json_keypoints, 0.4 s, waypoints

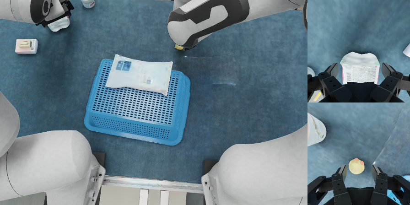R 479 -72 52, -1 -2 -100, -86 -51 2, 50. L 534 405 52, 14 14 -98, -58 81 3, 85. Camera 1 2 804, 30 2 -95, 7 -100 0
{"right": {"points": [480.4, -68.8, 172.1, 509.5, -53.7, 51.4, 449.4, -89.6, 52.7]}, "left": {"points": [517.0, 389.0, 169.6, 503.8, 448.1, 53.4, 564.9, 362.7, 50.5]}}

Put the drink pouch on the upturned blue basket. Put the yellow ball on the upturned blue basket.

{"right": {"points": [482.5, -67.7, 141.8, 513.1, -50.1, 21.9, 453.2, -85.7, 21.7]}, "left": {"points": [518.0, 389.9, 144.0, 504.7, 448.9, 27.9, 565.8, 364.1, 25.0]}}
